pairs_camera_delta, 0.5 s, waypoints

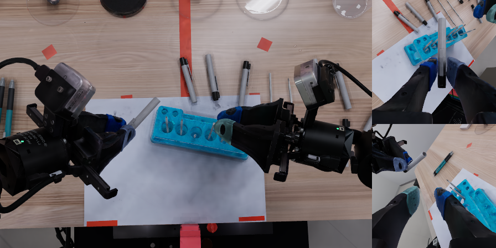R 44 -3 531, -96 -22 16, 26 -51 82, 18. L -74 6 518, 69 -23 68, 68 55 -49, 9. Camera 698, 0 -13 -99

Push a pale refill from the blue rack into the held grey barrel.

R: position x=+53 y=+29 z=+32 rotation rx=+31.8 ry=+12.5 rz=-5.5 grip=-1 | L: position x=+0 y=+0 z=+0 rotation rx=-0.1 ry=+0.0 rz=+0.0 grip=-9
